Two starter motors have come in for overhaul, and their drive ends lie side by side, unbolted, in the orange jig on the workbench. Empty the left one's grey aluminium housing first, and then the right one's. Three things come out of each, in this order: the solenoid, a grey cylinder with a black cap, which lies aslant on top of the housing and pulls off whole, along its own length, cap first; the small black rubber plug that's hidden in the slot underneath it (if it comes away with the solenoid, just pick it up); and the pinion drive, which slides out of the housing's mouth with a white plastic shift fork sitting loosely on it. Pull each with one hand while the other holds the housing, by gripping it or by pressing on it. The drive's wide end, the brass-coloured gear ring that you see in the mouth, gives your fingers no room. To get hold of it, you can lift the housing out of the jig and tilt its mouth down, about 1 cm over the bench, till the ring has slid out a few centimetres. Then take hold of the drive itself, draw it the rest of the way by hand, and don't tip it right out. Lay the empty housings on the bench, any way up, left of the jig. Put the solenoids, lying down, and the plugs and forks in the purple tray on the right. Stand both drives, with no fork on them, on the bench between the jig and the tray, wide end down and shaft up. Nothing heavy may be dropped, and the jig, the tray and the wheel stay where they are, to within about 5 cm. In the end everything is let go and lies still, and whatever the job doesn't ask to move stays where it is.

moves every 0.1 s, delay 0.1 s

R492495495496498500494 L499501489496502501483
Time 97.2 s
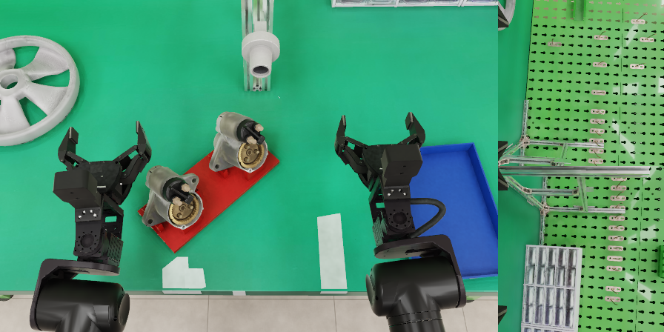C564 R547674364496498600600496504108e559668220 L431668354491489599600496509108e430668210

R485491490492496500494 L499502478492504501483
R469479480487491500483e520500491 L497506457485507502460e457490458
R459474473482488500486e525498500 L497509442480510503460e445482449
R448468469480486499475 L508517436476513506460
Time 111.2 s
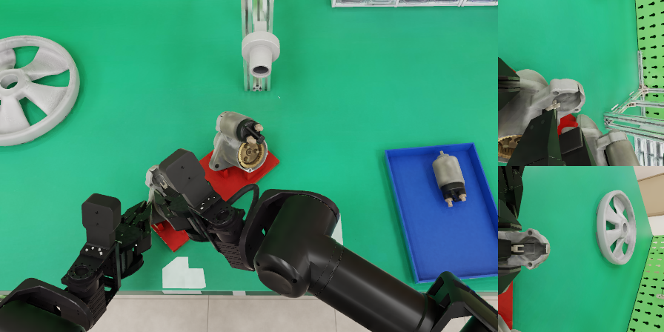C564 R455690330441555559572502570038e561651253 L445702326518552584598500478006e410662198

R495505505500500499473e497492509
R499502503501500498473 L501501500
R500499502501500499481
R499500499500500500492
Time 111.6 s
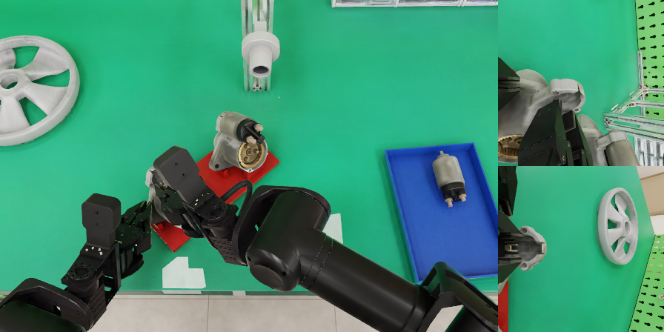C564 R454692332442555559572501570020e559649255 L445702326518552584598500478006e410662198

R499500500500500500492
R500500500500500500492
R504496494
R509491489 L501500500
R515483483
R518477480
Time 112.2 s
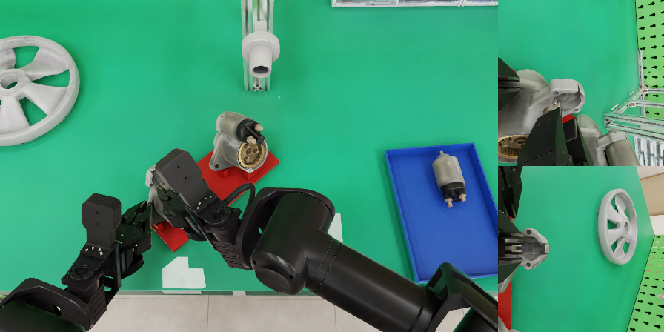C564 R456690329442556560572500570020e562650255 L445702326518552584598500478006e410662198

R529467485499502501490
R539461492499504500490 L500501500
R557468507499508499490e536491497
R568477517498511499490
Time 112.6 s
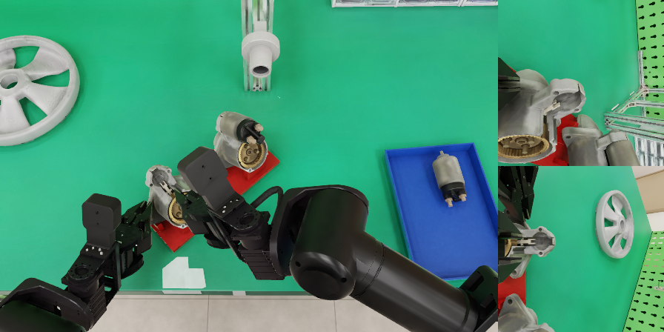C564 R468677323444557560574502567020e573649253 L445702326518552584598500478006e410662198

R576486522497513497490 L501500500
R574487520497513498490
R573496517497512498490 L500500500
R575503516497512498490
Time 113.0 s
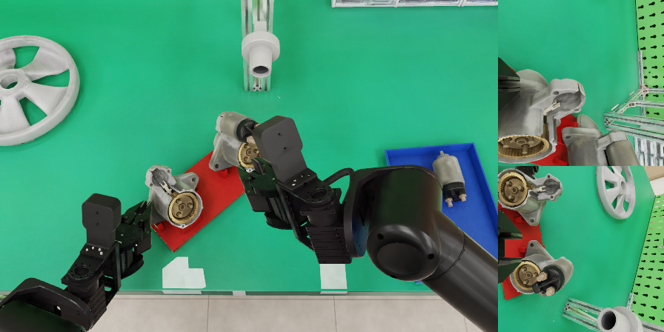C564 R496671330455561565584503555020e587645249 L445702326518552584598500478006e410662198

R574513513496513497490
R573519511496513497490e526497477
R572528509495512498490
R573533507495512498490
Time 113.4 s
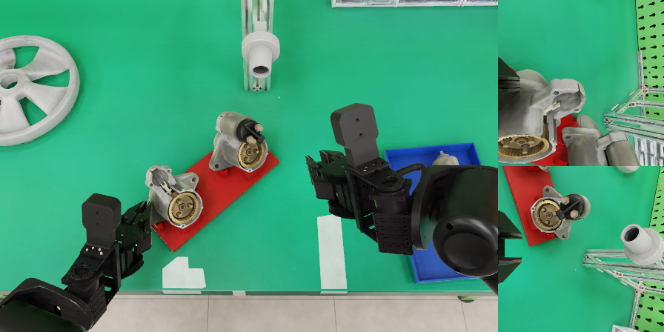C564 R524676336468565568592503540020e599642242 L445702326518552584598500478006e410662198

R574535506495513497490
R573534506495513497490 L501501500
R572534506495512498490
R572533506496512498490
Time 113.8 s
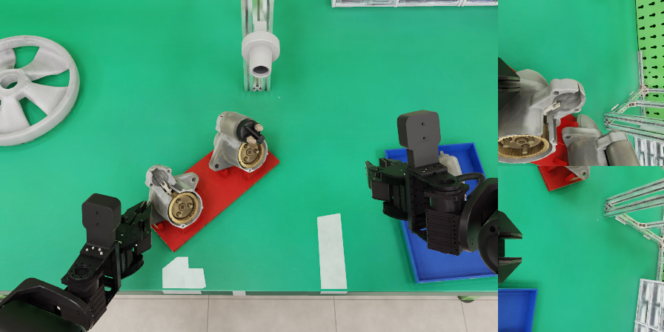C564 R548687339480570569597503526020e607640234 L445702326518552584598500478006e410662198

R562536504496511497490 L500500500
R551539502496509498490
R528544500498504499490 L501499500
R513549498
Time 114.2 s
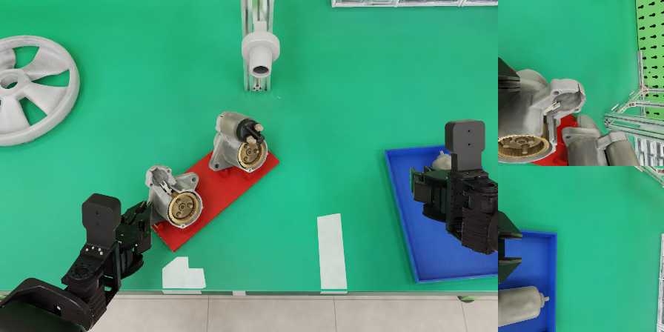C564 R574702342492573568599501511020e610640230 L445702326518552584598500478006e410662198

R501542495e486516498
R500530496e488513499
R500515499499501501514
R501506499499501500512 L500500500
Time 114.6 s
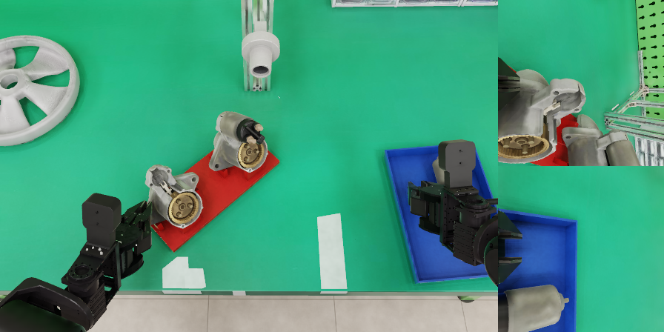C564 R575716342492574567599500511021e606644229 L445702326518552584598500478006e410662198

R500502499500501500509 L500501500
hold
hold
hold
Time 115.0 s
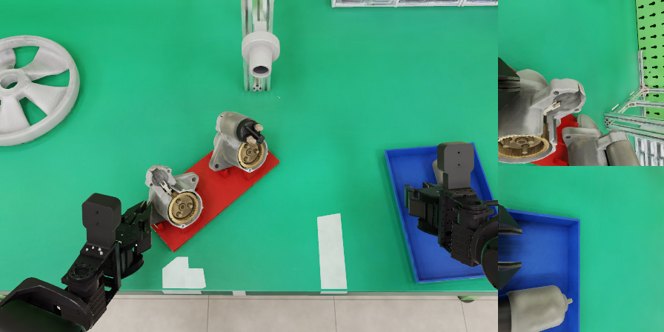C564 R575717342493574567599501510030e606645229 L445702326518552584598500478006e410662198

hold
R501490498 L500493496
R501480497 L499485493
R500462497 L497474490501501499500
R497451495500499500500 L496469489502502499500
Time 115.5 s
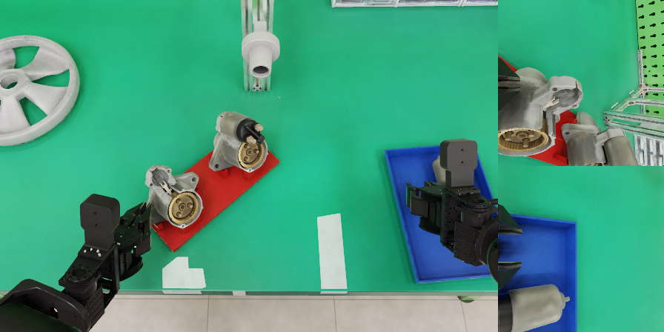C564 R575713341493574567600501510030e607644229 L445700324519552583598500478006e409662197

R479449496502495500500 L501464485503506499509
R463454498503493500500 L506461481504511498509
R445462497502490501500 L508459479505514497518
R437465499503489501500 L508458478506515496514
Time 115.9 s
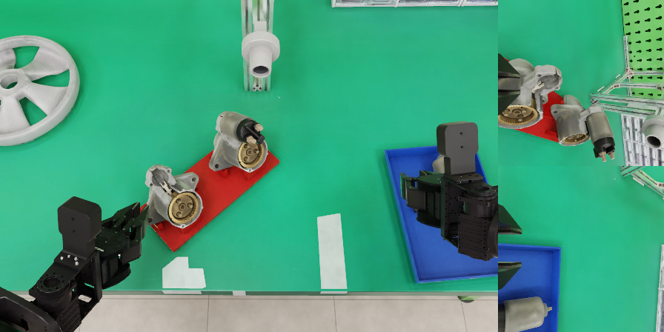C564 R564694337488574566599501516030e609640230 L448685317531548582594497466015e403658192

R432467499503488501500 L508458477506515496520
R430468498502488501500 L508458477505515497514
R431467498503488501500e469510527 L509459478505515497519
R430467498503488502500e466509528 L508459479506514497513
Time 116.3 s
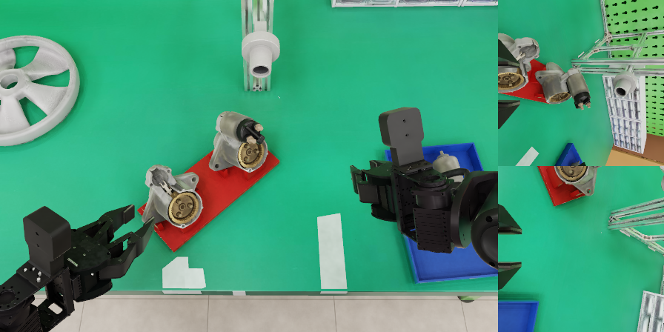C564 R538682335477573565595501532030e602643239 L453668308552540576584494445038e394650187

R431472496503489502500 L505470484504510498512
R432478495503489501500 L503479489503507498507
R432490490502488501513 L502489495502504499500
R434498487502488501513 L500496499
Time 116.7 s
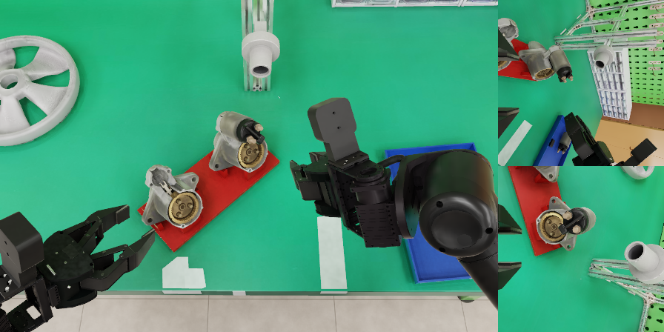C564 R512673333466570563589501546032e589646248 L456657302563534570575494434051e390646184

R436510482501488501529 L500498500
R436519479501488501523 L500498500
R437527475501488501535 L500498500
R437531473501488501524 L500498500
